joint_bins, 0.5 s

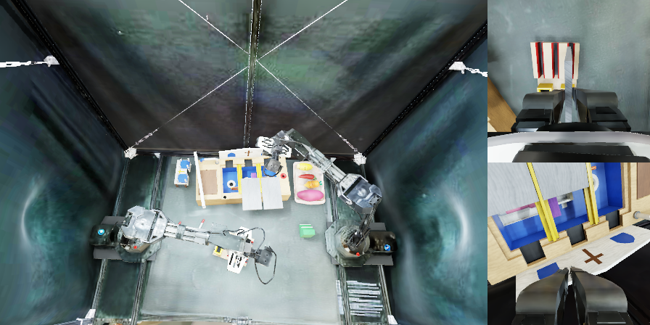R joints -46 17 -16 12 70 -127, 341 -78 207, 10 35 -93, 16 92 36, 0. L joints -9 20 -21 0 92 6, -70 31 191, 1 3 -100, -96 28 0, 8. Camera -198 29 1249, 43 -2 -90, 2 -100 3

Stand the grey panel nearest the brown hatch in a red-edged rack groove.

128 128 128 128 128 128 0 127 128 144 129 112 128 0
